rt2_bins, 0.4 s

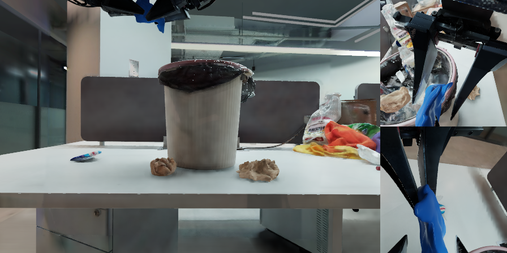R 407 77 349, 31 86 -41, 93 -19 30, 40. L 402 114 363, 23 -92 -32, -97 -17 -19, 5. Camera -47 -18 112, 100 3 -1, 3 -100 2

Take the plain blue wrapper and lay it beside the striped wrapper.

0 121 106 137 128 129 128 139 127 168 129 123 144 142 255
